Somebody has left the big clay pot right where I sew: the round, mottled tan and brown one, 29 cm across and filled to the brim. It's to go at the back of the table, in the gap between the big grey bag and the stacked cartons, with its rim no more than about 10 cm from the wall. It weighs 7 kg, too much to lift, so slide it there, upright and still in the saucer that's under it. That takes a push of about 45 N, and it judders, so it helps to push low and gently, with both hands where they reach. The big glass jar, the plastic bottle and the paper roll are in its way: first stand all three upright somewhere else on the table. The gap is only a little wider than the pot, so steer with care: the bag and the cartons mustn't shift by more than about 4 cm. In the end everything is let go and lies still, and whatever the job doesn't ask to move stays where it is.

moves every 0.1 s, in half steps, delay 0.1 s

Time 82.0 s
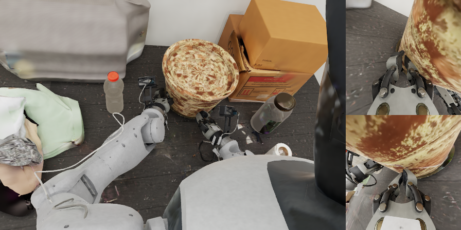C557 R550697375450518585577553534000e608661251 L519697396528538588588453492000e459646278

R505464518508502504500 L552454507508508492500
R505464518510502503500 L552454505509508490500
R505466518510502503500 L552454505511508491500
R505466518508502502500 L552454505511508491500
R505466518508502504500 L552454505509510490500
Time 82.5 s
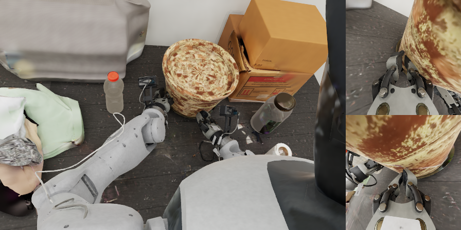C557 R550697376450518585577553535000e608661251 L519697396528538588588453493000e459646278

R503466518508502504500 L550454505509510490500
R503466518508502502500 L550454505509510490500
R503468518508502502500 L550454505509510490500
R503468518508502502500 L550454505509510490500
R503466518508502502500 L550454505508510492500
R510476501508502504500 L531470488508510492500
R517484483508502504500 L512484471509508490500
R515490483506502502500 L510490475506508492500
